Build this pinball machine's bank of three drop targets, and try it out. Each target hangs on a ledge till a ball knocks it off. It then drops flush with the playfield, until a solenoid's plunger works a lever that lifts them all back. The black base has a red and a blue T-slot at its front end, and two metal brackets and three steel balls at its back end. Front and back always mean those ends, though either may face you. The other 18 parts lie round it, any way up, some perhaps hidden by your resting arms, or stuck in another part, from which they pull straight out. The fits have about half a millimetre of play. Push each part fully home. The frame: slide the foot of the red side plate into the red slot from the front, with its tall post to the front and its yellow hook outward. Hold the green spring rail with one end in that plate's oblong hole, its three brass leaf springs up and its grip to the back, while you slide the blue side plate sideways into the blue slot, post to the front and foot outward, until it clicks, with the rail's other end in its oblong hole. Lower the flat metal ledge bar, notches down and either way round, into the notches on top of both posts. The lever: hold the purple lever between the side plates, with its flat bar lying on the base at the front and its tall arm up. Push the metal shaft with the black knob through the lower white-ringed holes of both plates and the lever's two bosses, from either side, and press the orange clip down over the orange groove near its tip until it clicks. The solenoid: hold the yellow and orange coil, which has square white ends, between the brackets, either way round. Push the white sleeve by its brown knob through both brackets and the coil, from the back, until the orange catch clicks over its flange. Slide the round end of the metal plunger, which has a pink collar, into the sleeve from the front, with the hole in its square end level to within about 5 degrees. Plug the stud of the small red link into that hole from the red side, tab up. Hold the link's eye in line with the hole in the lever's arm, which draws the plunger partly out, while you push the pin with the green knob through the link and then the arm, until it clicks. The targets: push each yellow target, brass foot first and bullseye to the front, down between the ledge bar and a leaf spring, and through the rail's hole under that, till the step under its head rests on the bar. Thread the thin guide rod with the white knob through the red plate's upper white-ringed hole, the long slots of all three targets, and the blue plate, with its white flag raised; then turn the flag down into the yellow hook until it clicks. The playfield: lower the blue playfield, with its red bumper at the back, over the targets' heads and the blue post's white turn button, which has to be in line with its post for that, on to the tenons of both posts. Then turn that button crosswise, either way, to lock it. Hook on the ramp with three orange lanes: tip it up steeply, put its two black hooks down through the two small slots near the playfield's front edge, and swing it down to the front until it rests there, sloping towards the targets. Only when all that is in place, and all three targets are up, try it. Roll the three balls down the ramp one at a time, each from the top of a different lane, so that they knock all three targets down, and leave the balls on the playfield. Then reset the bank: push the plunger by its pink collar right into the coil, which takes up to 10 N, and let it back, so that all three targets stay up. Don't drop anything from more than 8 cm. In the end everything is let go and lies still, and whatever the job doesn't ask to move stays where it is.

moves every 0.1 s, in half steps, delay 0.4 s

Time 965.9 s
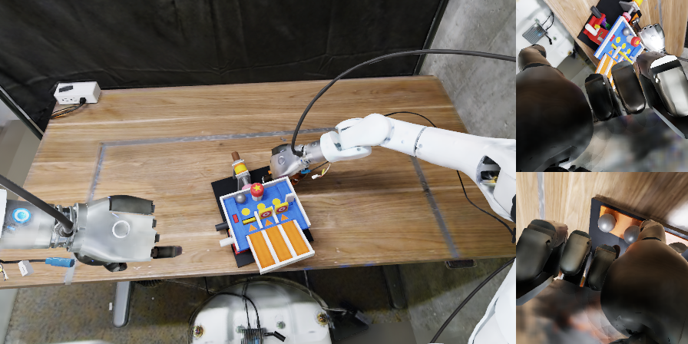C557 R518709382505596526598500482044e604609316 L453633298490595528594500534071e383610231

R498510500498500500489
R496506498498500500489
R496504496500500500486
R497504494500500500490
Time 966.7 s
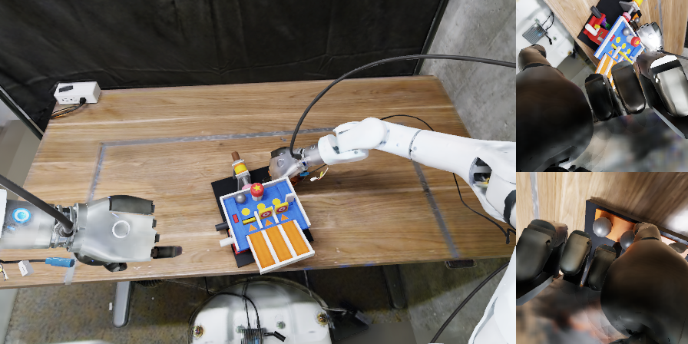C557 R518712382505596526598500482025e603610317 L453633298490595528594500534071e383610231

R500500498498500500478
hold
hold
hold
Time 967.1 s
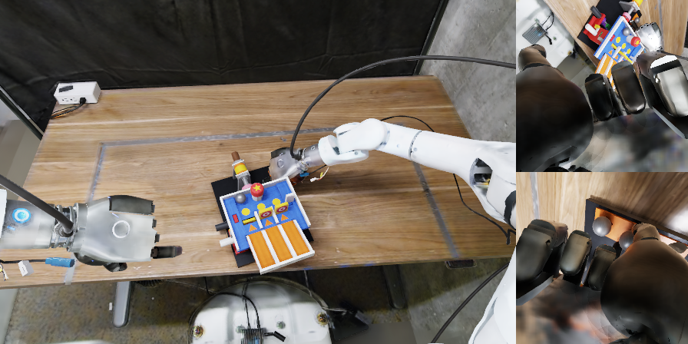C557 R518712382505596526598500482025e603610317 L453633298490595528594500534071e383610231

hold
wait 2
R500474500
R498448500
R489412505
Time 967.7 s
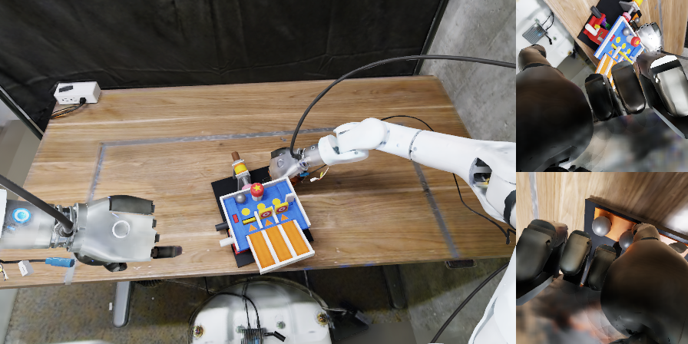C557 R518712382505597526598500482025e603609317 L453633298490595528594500534071e383610231

R483390512501500506490
R471378511501496508490
R469378509499494508490
R462378500499492510490
R460380496499490510490
